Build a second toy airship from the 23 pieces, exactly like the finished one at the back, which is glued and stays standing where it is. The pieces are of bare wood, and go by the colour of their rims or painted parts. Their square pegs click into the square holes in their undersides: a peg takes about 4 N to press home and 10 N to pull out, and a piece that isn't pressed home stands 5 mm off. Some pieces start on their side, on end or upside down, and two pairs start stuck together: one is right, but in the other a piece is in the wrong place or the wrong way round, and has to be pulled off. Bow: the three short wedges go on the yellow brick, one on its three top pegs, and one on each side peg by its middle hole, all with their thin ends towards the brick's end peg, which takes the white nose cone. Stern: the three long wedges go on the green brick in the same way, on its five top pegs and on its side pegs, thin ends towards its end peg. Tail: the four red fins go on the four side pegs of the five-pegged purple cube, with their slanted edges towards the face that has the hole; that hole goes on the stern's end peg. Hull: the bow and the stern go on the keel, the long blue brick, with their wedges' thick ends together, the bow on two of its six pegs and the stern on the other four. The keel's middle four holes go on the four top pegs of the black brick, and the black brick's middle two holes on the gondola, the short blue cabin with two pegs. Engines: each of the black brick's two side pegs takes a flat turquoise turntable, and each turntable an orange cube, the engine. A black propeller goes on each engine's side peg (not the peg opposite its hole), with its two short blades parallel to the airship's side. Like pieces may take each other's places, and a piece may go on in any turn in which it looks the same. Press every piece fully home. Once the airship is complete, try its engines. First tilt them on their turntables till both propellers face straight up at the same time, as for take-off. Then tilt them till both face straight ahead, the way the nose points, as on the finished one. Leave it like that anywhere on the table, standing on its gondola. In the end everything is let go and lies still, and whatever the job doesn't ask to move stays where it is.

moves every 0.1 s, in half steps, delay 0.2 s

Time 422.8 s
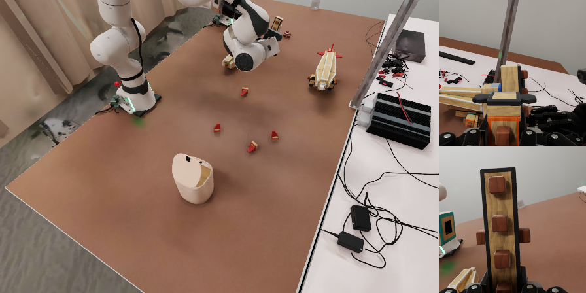C551 R556644526541525588585524453032e435554478 L543628535584522450454479414032e515558672

R492490494502508494490 L496494502
R494490491502508494490 L495494504
R499492492501508496490 L495496506
R499494492499506494490 L497496508
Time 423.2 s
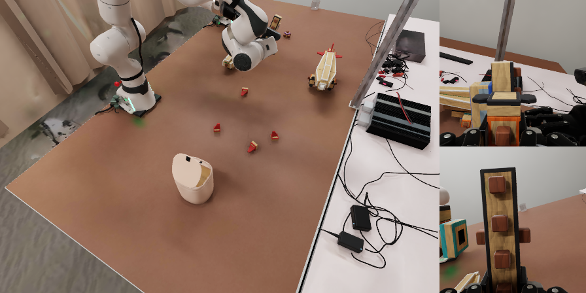C551 R555644527542523588585526453032e434554478 L544629532583522449454478414032e515559670

R500494493499506494490 L500496507
R502494491499506494490 L501496508
R500496493501506496490 L501496508
R500498493 L501496508
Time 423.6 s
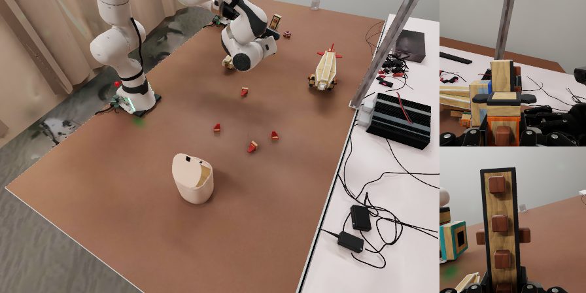C551 R555643527542522588585525453032e434553478 L543629532583522449453478414032e515559670

L501498508
L501498508
L501500508
R504502501 L502502507
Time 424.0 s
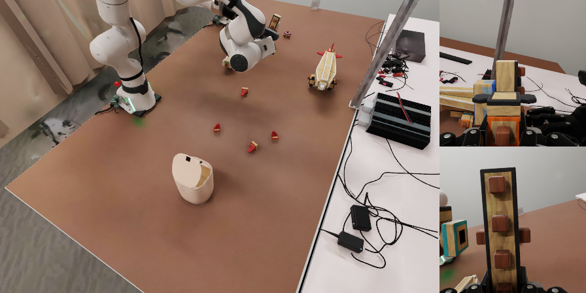C551 R555643526544521587584524451032e433553478 L543628532583522449453478414032e515559670

L501502506
hold
hold
hold
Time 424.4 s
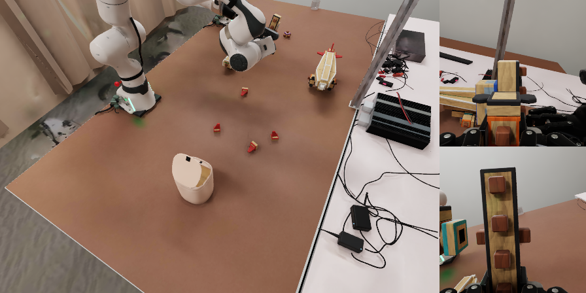C551 R555643526545521587584524451032e433553478 L543628533583522449453478414032e515559671

hold
L501502496498498499490
L503504492497496498490
L506504492497496498490
L508506489
L508508486
L510508483
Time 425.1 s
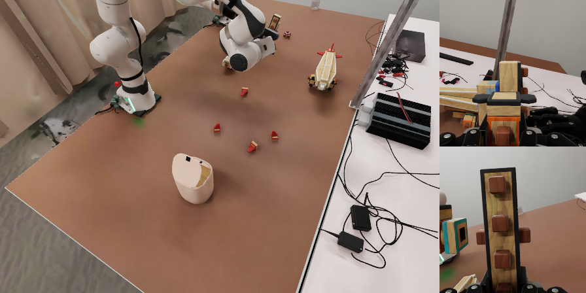C551 R555643526545521587584524451032e433553478 L544628534584522450454479414032e515559671

L510510483
L510510483
L509510482
L507510480
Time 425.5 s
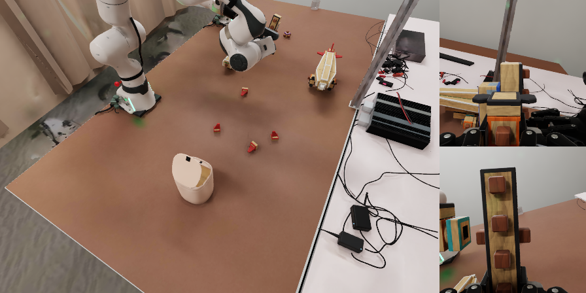C551 R555643526545521587584524451032e433553478 L545628534584521450454479414032e515559671

L506510479
L506510479
L506512479
L506512479
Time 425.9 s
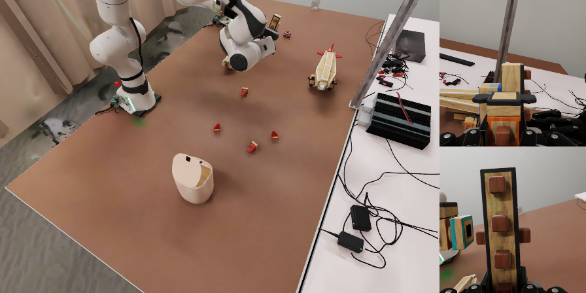C551 R555643526545521587584524451032e433553478 L545628534584521450454479414032e516559671

L504512478
L504510478
L504510478
L504508478
L504506481
L504502485
L503500492
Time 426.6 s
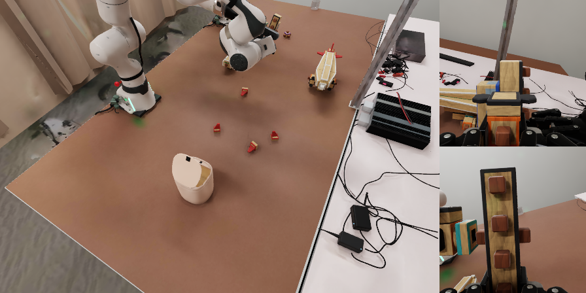C551 R555643526545521587584524451032e433553478 L546629532584521450454478414032e516560669

L502498497
hold
L504498501
L506500499
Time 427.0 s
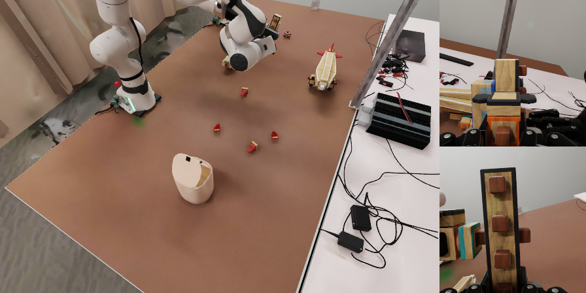C551 R555643526545522587584523451032e433553478 L547630530584520450455478414032e515561668

L507502498
L507502498
hold
hold
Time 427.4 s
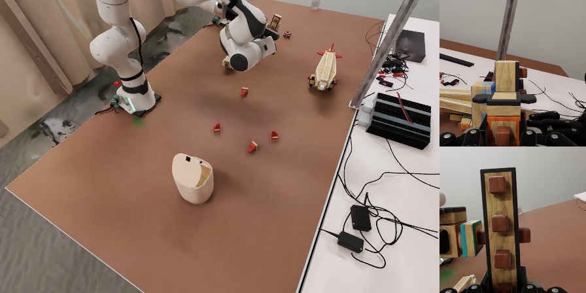C551 R555643526545521587584524451032e433553478 L547630530585520451455478414032e515562668

hold
hold
hold
hold
hold
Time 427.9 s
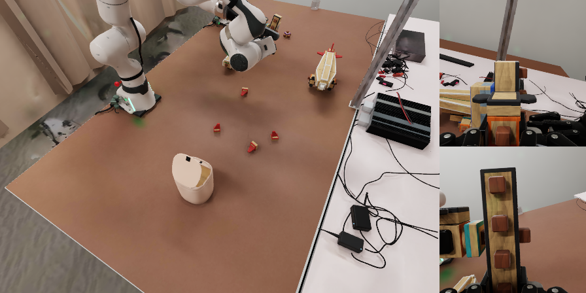C551 R555643526545521587584524451032e433553478 L548630530585520451455478413032e515562667

hold
L508500496
L519502492500502500490
R498498503 L528504489500504500490
R496498505 L535506486
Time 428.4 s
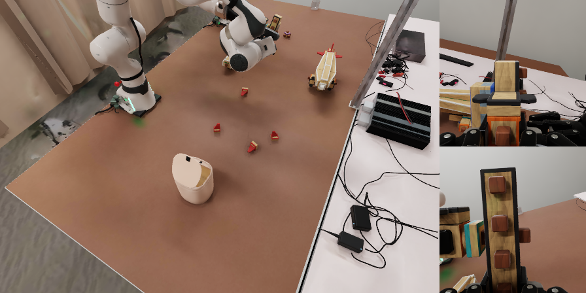C551 R555643526545522587584524451032e433553478 L548630530584520450455478414032e516562667

R494498508 L541506486499504502490
R493500510 L545508484
R490498513 L549508484499504502490
R487498518 L555508484
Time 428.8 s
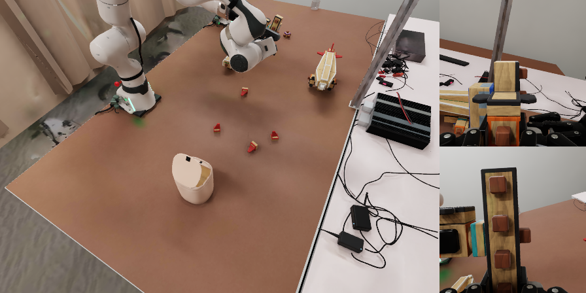C551 R556643524546522586583524450032e433553478 L550630527583520448452477415032e517562667

R483498522 L551508488
R480496527500494500490 L546508492
R477494530500492500490 L541506496
R476494532500492500490 L540506497
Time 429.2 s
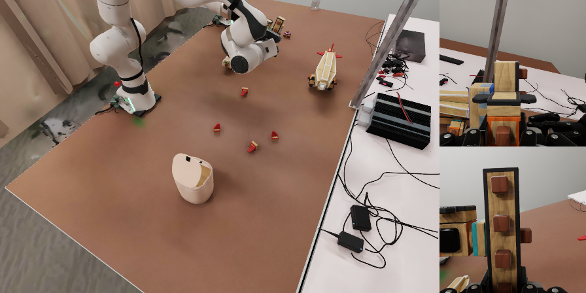C551 R558644522548522585582524448032e434554477 L552631526581521445450477417032e518562667

R474494531500492500490 L520502507501494498490
R474494531500492500490 L500500517500490497490
R474494531500492500490 L480496527500488497490
R474494531500492500490 L462494537501486496490
R478498526497494500490 L455496536501486498490
R482502517 L452498534501488498490
